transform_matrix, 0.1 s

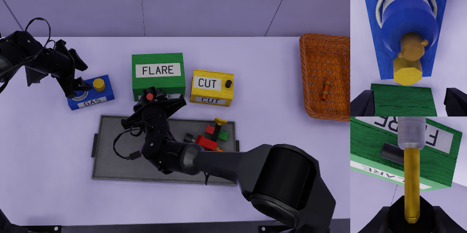R 358 25 133, 84 10 -53, -28 92 -28, 34. L 431 214 109, 16 -44 -88, 96 27 4, 59. Camera -4 -6 855, 39 -4 -92, -1 -100 4
right matrix: -0.463 -0.284 0.839 0.358 -0.386 0.917 0.098 0.025 -0.798 -0.279 -0.535 0.133; gripper: 0.034
left matrix: -0.226 0.961 0.159 0.431 0.855 0.274 -0.440 0.214 -0.466 0.036 -0.884 0.109; gripper: 0.059

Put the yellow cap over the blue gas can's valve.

right matrix: -0.464 -0.284 0.839 0.357 -0.386 0.917 0.097 0.025 -0.797 -0.279 -0.535 0.133; gripper: 0.000
left matrix: -0.220 0.966 0.135 0.435 0.885 0.255 -0.389 0.209 -0.410 0.034 -0.911 0.101; gripper: 0.060
